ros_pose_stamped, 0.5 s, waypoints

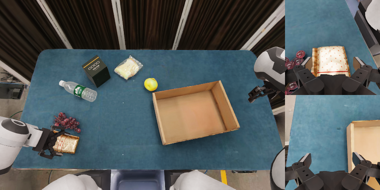R 371 -552 211, -21 -4 -98, -17 99 0, 85. L 210 345 44, -16 -56 -81, -96 27 0, 85. Camera 141 -27 885, 36 -1 -93, -2 -100 1
right_pose: {position: {x: 0.3714, y: -0.5524, z: 0.2111}, orientation: {x: 0.086, y: -0.990, z: 0.010, w: 0.107}}
right_gripper: {position: 0.0848}
left_pose: {position: {x: 0.2100, y: 0.3455, z: 0.0443}, orientation: {x: 0.575, y: -0.758, z: 0.185, w: 0.246}}
left_gripper: {position: 0.0849}

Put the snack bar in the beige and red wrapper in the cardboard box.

right_pose: {position: {x: 0.3715, y: -0.5524, z: 0.2111}, orientation: {x: 0.086, y: -0.990, z: 0.010, w: 0.107}}
right_gripper: {position: 0.0846}
left_pose: {position: {x: 0.2107, y: 0.3454, z: 0.0271}, orientation: {x: 0.574, y: -0.759, z: 0.185, w: 0.245}}
